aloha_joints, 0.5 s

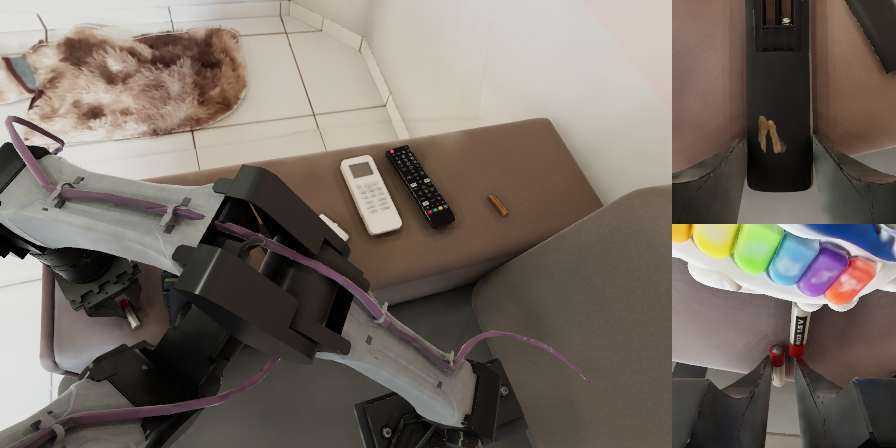R joints 54 145 124 -71 1 34, 250 148 13, 0 -2 -100, 35 -94 2, 17. L joints -55 83 24 8 -29 -31, 222 33 19, 72 -17 -67, -22 -98 1, 46. Camera 55 1 586, 38 -26 -89, -29 -95 16
[-0.953, 1.443, 0.426, 0.131, -0.508, -0.550, 0.53, 0.951, 2.524, 2.170, -1.233, 0.015, 0.591, 0.19]

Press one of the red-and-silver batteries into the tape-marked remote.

[-0.955, 1.448, 0.418, 0.144, -0.508, -0.548, 0.00, 0.951, 2.513, 2.171, -1.239, 0.000, 0.591, 0.20]
